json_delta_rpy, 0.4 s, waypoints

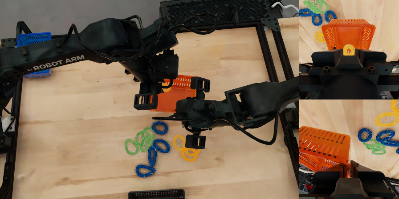R 21 -84 127, 31 58 -75, -95 19 -25, 3. L 82 -37 180, -9 -42 -91, 98 -18 -1, 23. Camera -195 7 834, 35 -2 -94, -8 -100 -1

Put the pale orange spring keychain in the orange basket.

{"right": {"grip": 0.00}, "left": {"position": {"x": -1.1, "y": -8.9, "z": -48.3}, "rotation": {"roll": -0.1, "pitch": 0.1, "yaw": -0.3}, "grip": 0.20}}
